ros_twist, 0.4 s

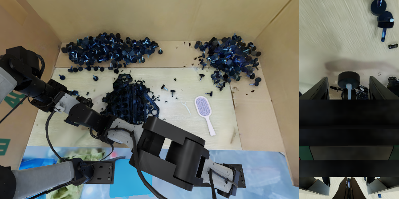R 249 335 106, 44 87 -21, 89 -45 1, 4. L 254 347 100, 1 2 -100, 89 -45 0, 45. Camera 91 1 607, 34 2 -94, 2 -100 -1

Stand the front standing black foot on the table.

right_twist: {linear: {x: -0.002, y: 0.001, z: 0.000}, angular: {x: 0.00, y: 0.00, z: 0.01}}
right_gripper: {position: 0.000}
left_twist: {linear: {x: 0.001, y: 0.000, z: 0.000}, angular: {x: 0.00, y: 0.00, z: 0.00}}
left_gripper: {position: 0.000}
